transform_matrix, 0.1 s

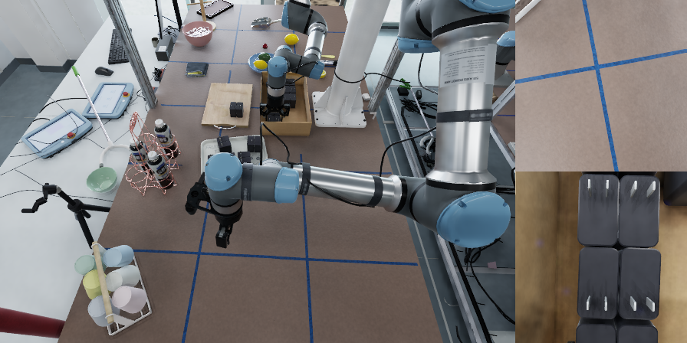R 333 140 53, 0 0 -100, -100 -1 0, 72. L 468 798 255, 4 -3 -100, -20 -98 2, 88. Camera 373 1117 1008, 2 -57 -82, -100 -4 0
right matrix: 0.009 -1.000 0.000 0.333 -1.000 -0.009 -0.001 0.140 0.001 0.000 -1.000 0.053; gripper: 0.072
left matrix: 0.978 -0.204 0.040 0.468 -0.203 -0.979 -0.032 0.798 0.046 0.024 -0.999 0.255; gripper: 0.088

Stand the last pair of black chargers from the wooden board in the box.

right matrix: 0.010 -1.000 0.000 0.334 -1.000 -0.010 -0.001 0.139 0.001 0.000 -1.000 0.095; gripper: 0.073
